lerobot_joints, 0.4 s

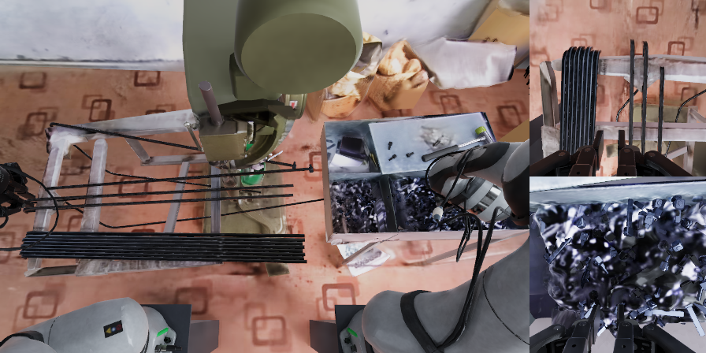R joints -29 23 -6 -144 5 166 -39, 359 -578 140, -2 -1 -100, -2 -100 1, 22. L joints 19 -16 21 -151 8 135 -59, 313 570 344, 0 -1 -100, 100 6 0, 19. Camera 55 -19 1130, 38 0 -92, 0 -100 0
{"right_j1.pos": -29.1, "right_j2.pos": 22.9, "right_j3.pos": -6.3, "right_j4.pos": -144.1, "right_j5.pos": 5.0, "right_j6.pos": 165.7, "right_j7.pos": -39.1, "right_grip.pos": 24, "left_j1.pos": 19.5, "left_j2.pos": -16.2, "left_j3.pos": 21.1, "left_j4.pos": -150.8, "left_j5.pos": 7.5, "left_j6.pos": 134.5, "left_j7.pos": -59.1, "left_grip.pos": 21}

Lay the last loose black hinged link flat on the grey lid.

{"right_j1.pos": -32.4, "right_j2.pos": 23.1, "right_j3.pos": -3.4, "right_j4.pos": -145.3, "right_j5.pos": 6.4, "right_j6.pos": 167.4, "right_j7.pos": -42.4, "right_grip.pos": 24, "left_j1.pos": 19.5, "left_j2.pos": -16.2, "left_j3.pos": 21.1, "left_j4.pos": -150.8, "left_j5.pos": 7.5, "left_j6.pos": 134.5, "left_j7.pos": -59.1, "left_grip.pos": 21}
